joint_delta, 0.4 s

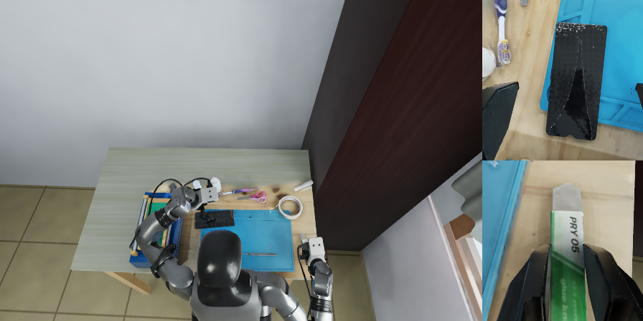R joints 35 -39 -49 -40 50 52 28, 170 -294 24, 74 14 -66, 15 -99 -4, 21. L joints -95 64 -51 -12 -33 71 -69, 289 76 125, 13 -48 -87, -98 -19 -4, 81. Camera -157 -50 1129, 55 1 -84, 1 -100 0

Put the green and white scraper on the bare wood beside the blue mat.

R507507550530462426501490 L500500500500500500500501
